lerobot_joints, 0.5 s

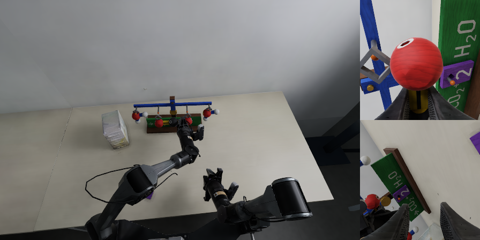R joints 90 82 -11 96 -58 90, 188 -153 112, 85 13 -51, -52 40 -75, 33. L joints -57 134 -98 83 56 -22, 450 -57 166, 94 9 -31, -32 2 -95, 19. Camera -87 -25 983, 56 -3 -83, -9 -100 -3
{"right_j1.pos": 89.6, "right_j2.pos": 81.5, "right_j3.pos": -10.6, "right_j4.pos": 95.5, "right_j5.pos": -57.6, "right_j6.pos": 90.1, "right_grip.pos": 33, "left_j1.pos": -57.3, "left_j2.pos": 134.1, "left_j3.pos": -97.6, "left_j4.pos": 83.1, "left_j5.pos": 56.4, "left_j6.pos": -21.5, "left_grip.pos": 19}

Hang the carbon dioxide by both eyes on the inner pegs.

{"right_j1.pos": 89.6, "right_j2.pos": 81.5, "right_j3.pos": -10.6, "right_j4.pos": 95.5, "right_j5.pos": -57.6, "right_j6.pos": 90.1, "right_grip.pos": 33, "left_j1.pos": -56.0, "left_j2.pos": 134.6, "left_j3.pos": -97.0, "left_j4.pos": 86.8, "left_j5.pos": 54.7, "left_j6.pos": -23.3, "left_grip.pos": 0}
